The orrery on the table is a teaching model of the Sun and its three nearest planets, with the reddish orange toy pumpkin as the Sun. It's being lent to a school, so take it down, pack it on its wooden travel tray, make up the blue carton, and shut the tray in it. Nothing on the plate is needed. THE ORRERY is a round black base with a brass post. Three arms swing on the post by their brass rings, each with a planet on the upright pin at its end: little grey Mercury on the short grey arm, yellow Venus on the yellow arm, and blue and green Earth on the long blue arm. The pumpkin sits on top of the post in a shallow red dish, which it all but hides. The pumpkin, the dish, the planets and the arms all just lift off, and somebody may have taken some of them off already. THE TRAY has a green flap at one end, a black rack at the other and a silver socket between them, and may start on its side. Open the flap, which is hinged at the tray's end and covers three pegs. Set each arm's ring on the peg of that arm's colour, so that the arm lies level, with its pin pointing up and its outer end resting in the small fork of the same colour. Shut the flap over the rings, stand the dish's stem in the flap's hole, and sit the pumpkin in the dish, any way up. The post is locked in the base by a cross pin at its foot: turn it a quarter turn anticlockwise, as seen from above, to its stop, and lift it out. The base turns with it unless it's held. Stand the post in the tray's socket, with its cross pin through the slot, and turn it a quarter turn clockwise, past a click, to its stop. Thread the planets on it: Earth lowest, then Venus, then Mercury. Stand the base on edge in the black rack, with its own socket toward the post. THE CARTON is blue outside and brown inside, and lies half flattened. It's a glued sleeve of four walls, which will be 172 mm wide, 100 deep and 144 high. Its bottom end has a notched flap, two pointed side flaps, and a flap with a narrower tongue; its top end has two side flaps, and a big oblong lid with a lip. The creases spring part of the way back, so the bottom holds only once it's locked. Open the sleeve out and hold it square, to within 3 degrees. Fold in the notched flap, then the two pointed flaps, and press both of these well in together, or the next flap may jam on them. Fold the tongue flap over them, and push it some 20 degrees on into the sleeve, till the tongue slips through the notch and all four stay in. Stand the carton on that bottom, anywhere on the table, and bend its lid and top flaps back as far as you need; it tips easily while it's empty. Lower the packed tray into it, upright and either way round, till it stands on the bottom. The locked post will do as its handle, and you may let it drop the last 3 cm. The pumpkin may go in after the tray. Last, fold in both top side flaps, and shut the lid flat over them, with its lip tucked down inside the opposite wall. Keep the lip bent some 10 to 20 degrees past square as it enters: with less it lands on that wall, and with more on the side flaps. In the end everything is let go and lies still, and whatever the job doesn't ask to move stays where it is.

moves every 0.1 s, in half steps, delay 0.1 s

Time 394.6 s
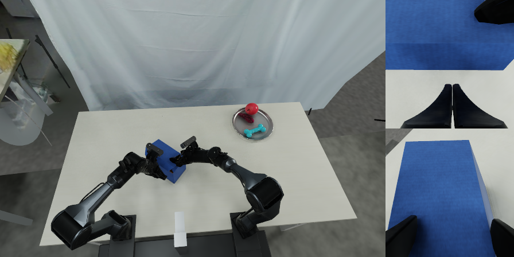C556 R486723357425560528560543568073 L465721339521594528582500442000

L520518526
L518518524
L514512519
L512510517
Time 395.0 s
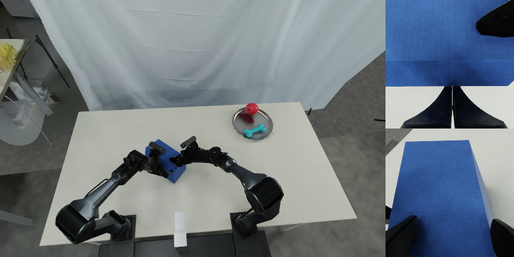C556 R486723357425560528560543568073 L467724342520594528582500442000

L516510522
L518508524
L520506526
L521504530506500497500
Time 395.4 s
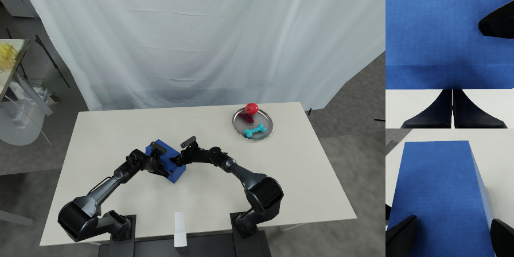C556 R486723357425560528560543568073 L467725342519595526582499442000

L520502528507500495500
L518498526507500495500
L516496524509500495500
L516494522509500495500
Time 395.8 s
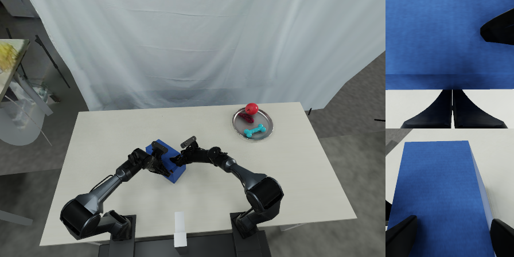C556 R486723357425560528560543568073 L468726343519595525581499442000

L516494520509500495500
L516494520509500495500
L514494519507500495500
L511492515506500497500
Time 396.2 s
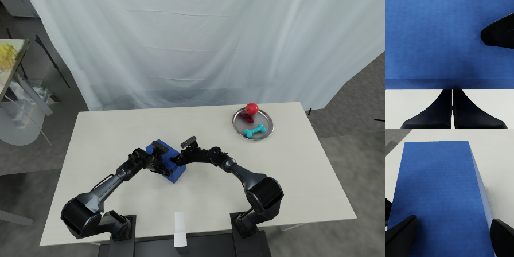C556 R486723357425560528560543567073 L468727344519595526581500442000

L507492511506500497500
L505494507
L502496502
hold
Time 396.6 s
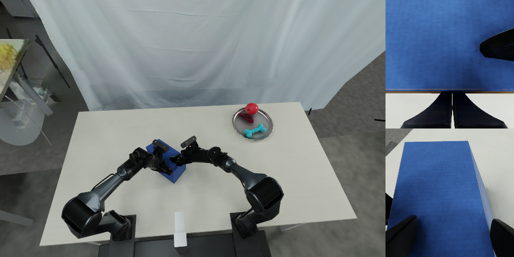C556 R486723357426560529560543567073 L469726346521594529582500442000

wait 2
L498498496
R500504498 L496500496
R500506498 L497500494
R500508498 L495502491
R500510498 L495504491
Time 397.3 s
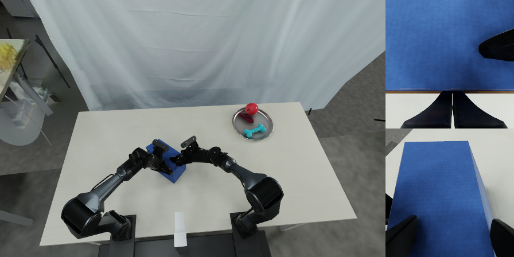C556 R486723357425560529560543567073 L469725346521593529581500442000

R500512498 L493506491
R502514500 L493508491
R502516500 L493508489
R502514498 L493510491
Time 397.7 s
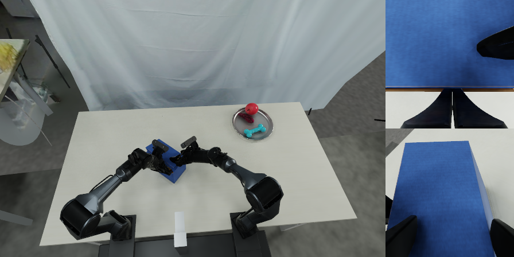C556 R486724357425560529560543568073 L469725346522593530581500442000

R502512498 L495510491
R502512498 L495508491
R504510500 L495508491
R504510500 L495508493
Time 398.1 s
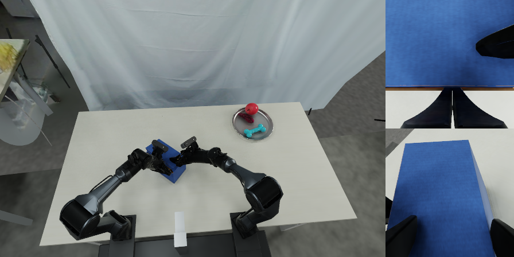C556 R486724357425560528560543567073 L469725345522593530581500442000

R502508500 L495508493
L495508493
L496506496
L496506496
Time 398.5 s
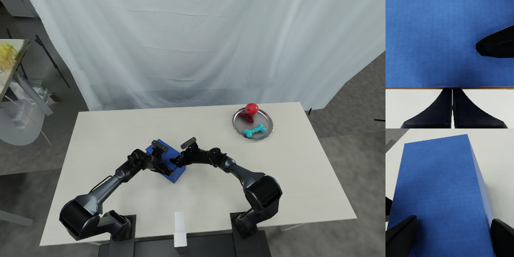C556 R486726357425561528560543567073 L469725345522593530581500442000

L496506496
L496504496
L496504496
L498504498
L498504498
L498502498
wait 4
R500498500 L498502498
L498502496
R500500500 L496502496
R500502500 L496502496
R500504500
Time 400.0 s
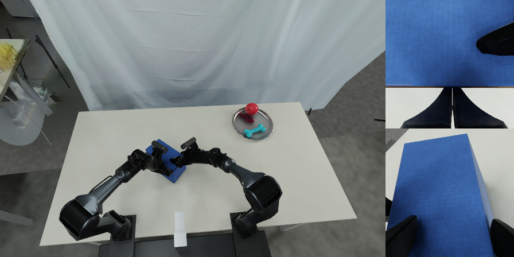C556 R486726357426561528560543568073 L469726345521593529581500442000

R500506500
R500510500
R500512498
R500510498
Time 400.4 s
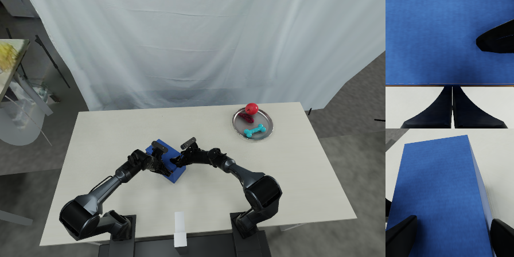C556 R486726357425560528560542568073 L468726344521593529581500442000

R500510498
R500510498
R502510498
R502510500
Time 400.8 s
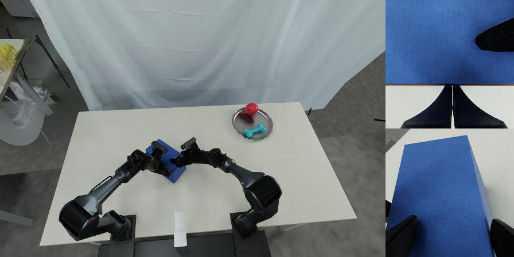C556 R486726357425560529560542568073 L468726344521593529581500442000

R502510498
R502508498
R502506498
R502506498
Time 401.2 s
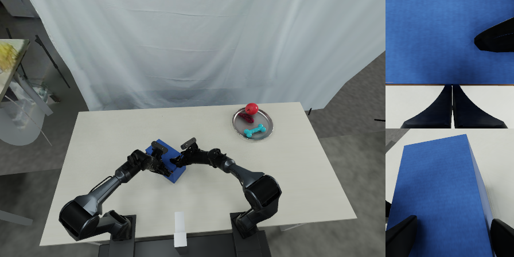C556 R486727357425560529560543567073 L468726344521593529581500442000

R500504498
R500504498
hold
hold
hold
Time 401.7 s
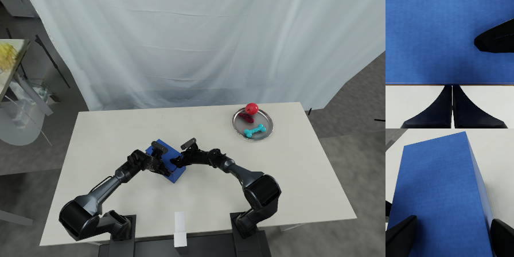C556 R486727357425560528560543567073 L468726344521593529581500442000

R500500500 L498498496
R500502500 L497498494
R500506500 L491494489
R500510500 L486492483
R500514500 L478486474
R500512502 L475478466
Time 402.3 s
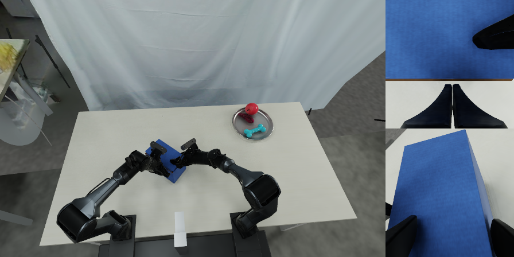C556 R486729357426561528560543568073 L467724342522593530581500442000

R500508502 L473474463
R500506502 L475476466
R498504502 L479480470
L486486479
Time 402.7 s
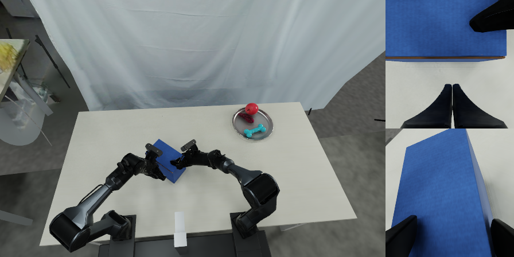C556 R486731356426561528560542568073 L463719337522593530581500442000

R498500504 L489486485
R500502504 L491488487
R498502504 L491486489
R498502502 L491484489
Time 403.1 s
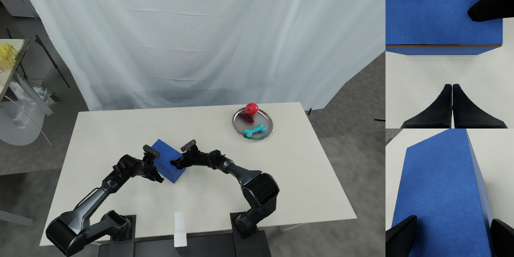C556 R486731356426561528560542568073 L462718335521593529581500442000

R498504502 L493484491
R500504502 L493486491
R500504502 L495486493
R500502504 L496490496
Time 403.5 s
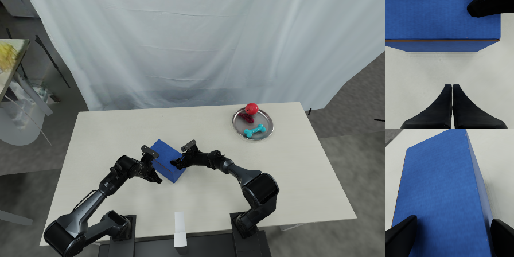C556 R486731356425560528560543568073 L461716333521593529581500442000

R500502502 L498492498
R500502502 L500494500
R500502504 L500496500
L500496500
L500496500
L500496500
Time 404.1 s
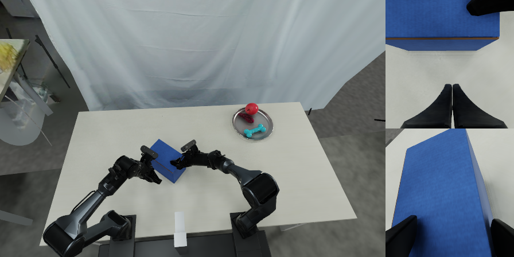C556 R486731356425560528560543568073 L460715333521593529581500442000

hold
hold
hold
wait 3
R514480503500500500518 L500500500498500500540
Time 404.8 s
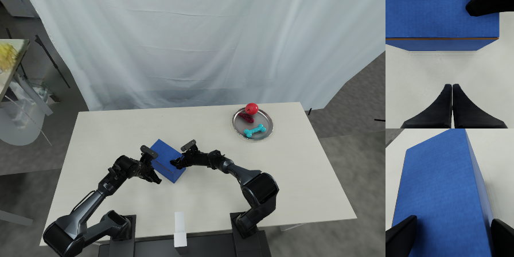C556 R486731357425560528560543567073 L460715333521593529581500442000

R525458508500500500518 L500500500498500500540
R538436501500500500510 L500500500498500500540
R541416496 L502502500500500500529
R535408493505498507500 L502502500500500500516
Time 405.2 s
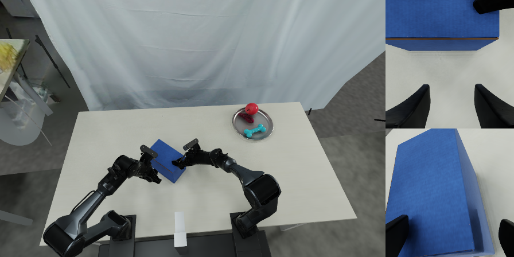C556 R492729357429564528563542566090 L460715333521593529581500442054

R521426494505498509500 L502502500500500500506
R517434493503498508500
R514438495503498508500
R514434495503500508500
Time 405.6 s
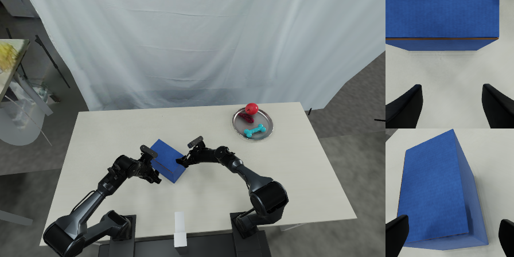C556 R496723356428564527562542566090 L460715333521593529581500442059

R512438495505500509500
R511442495505500507500
R511446495505500507500
R510446497505498507500
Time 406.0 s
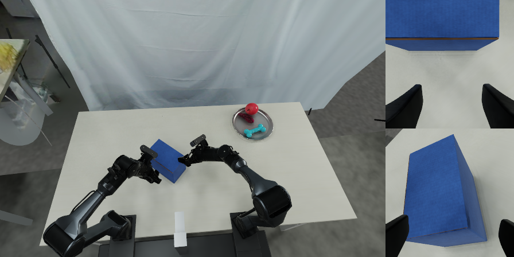C556 R498719356428564527562542566090 L460715333521593529581500442059

R510448497505498509500
R508448497505498509500
R505454494505500507500
R502458496505500507500
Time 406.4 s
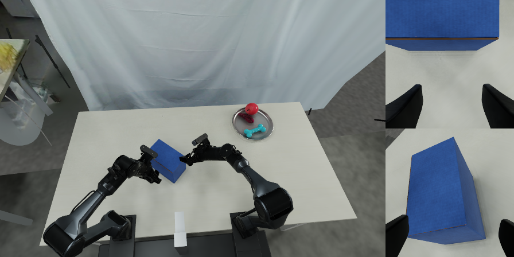C556 R500717356428564527562542566090 L460715333521593529581500442059

R500460496505500507500
R498462498505500507500
R498462498505500507500
R498462498505498507500
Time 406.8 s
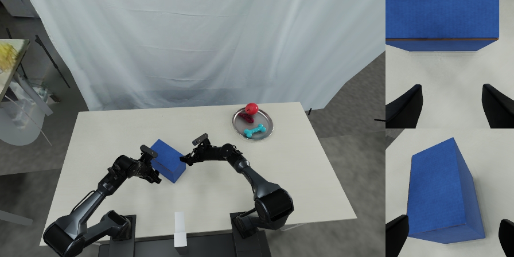C556 R500716356428563527562542566090 L460714333521593529581500442059

R498468498505498507500
R500482498
R500492500
R500496500
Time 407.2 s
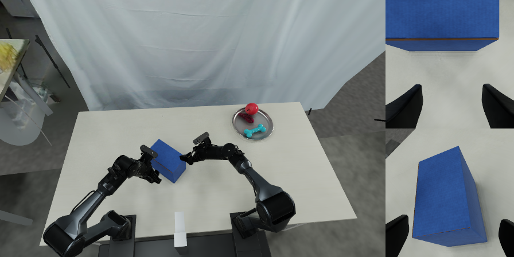C556 R500713355426561528561542567090 L460715333521593529581500442059

hold
hold
hold
hold
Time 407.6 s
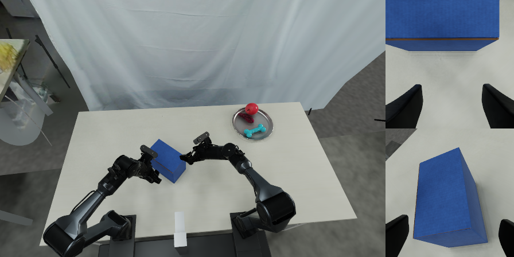C556 R500712356426561528560543567090 L460715333521593529581500442059

hold
hold
hold
hold
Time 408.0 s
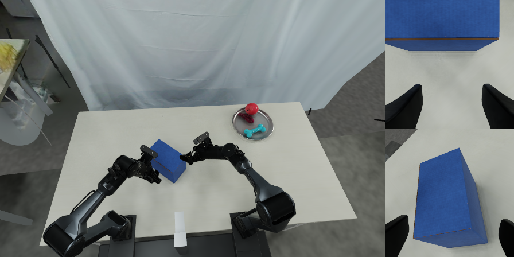C556 R500712356426561528560542568090 L460715333521593529581500442059

hold
hold
hold
hold
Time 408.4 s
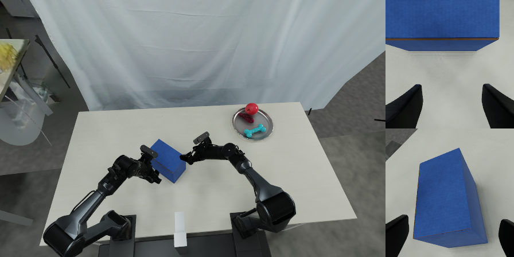C556 R500712356426561528560542567090 L460715333521593529581500442059

hold
hold
hold
hold
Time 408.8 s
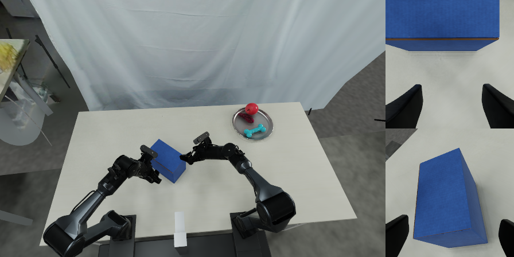C556 R500712356426561528560542567090 L460715333521593529581500442059

done
